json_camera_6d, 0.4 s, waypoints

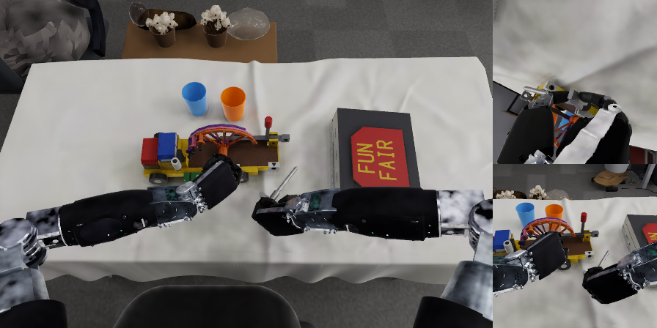R 69 94 743, -17 -23 96, -72 69 4, 11, tips 28 25 141, 16 58 139, 2 26 75, -14 30 76, -32 34 79. L -58 6 747, 7 -46 89, 96 -21 -18, 34, tips -16 21 141, -5 78 137, 6 33 70, 22 35 69, 39 39 69. Camera 772, 0 -42 -91
{"right": {"position": [0.069, 0.094, 0.743], "rotation": [0.669, 0.687, 0.284, -0.724, 0.689, 0.041], "gripper": 0.011, "thumb": [0.028, 0.025, 0.141], "index": [0.016, 0.058, 0.139], "middle": [0.002, 0.026, 0.075], "ring": [-0.014, 0.030, 0.076], "little": [-0.032, 0.034, 0.079]}, "left": {"position": [-0.058, 0.006, 0.747], "rotation": [-0.275, -0.861, -0.428, 0.959, -0.215, -0.184], "gripper": 0.034, "thumb": [-0.016, 0.021, 0.141], "index": [-0.005, 0.078, 0.137], "middle": [0.006, 0.033, 0.070], "ring": [0.022, 0.035, 0.069], "little": [0.039, 0.039, 0.069]}}

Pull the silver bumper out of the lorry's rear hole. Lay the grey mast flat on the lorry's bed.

{"right": {"position": [0.062, 0.090, 0.741], "rotation": [0.566, 0.797, 0.210, -0.824, 0.559, 0.094], "gripper": 0.000, "thumb": [0.028, 0.025, 0.141], "index": [0.016, 0.058, 0.139], "middle": [0.002, 0.026, 0.075], "ring": [-0.014, 0.030, 0.076], "little": [-0.032, 0.034, 0.079]}, "left": {"position": [-0.065, 0.018, 0.729], "rotation": [-0.421, -0.854, -0.306, 0.895, -0.335, -0.295], "gripper": 0.043, "thumb": [-0.016, 0.020, 0.141], "index": [-0.005, 0.078, 0.137], "middle": [0.006, 0.033, 0.070], "ring": [0.022, 0.035, 0.069], "little": [0.039, 0.039, 0.069]}}
